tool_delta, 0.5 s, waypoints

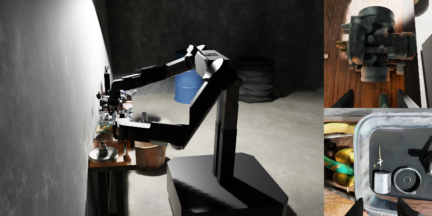R -306 713 1870, -21 96 -17, -14 14 98, 32. L -206 745 1602, -11 71 70, 99 0 16, 42. Base. Camera 796, 0 34 94, 100 0 0

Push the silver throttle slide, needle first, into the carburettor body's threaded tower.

R493501521501497500501 L499500501500500500499 B500500500
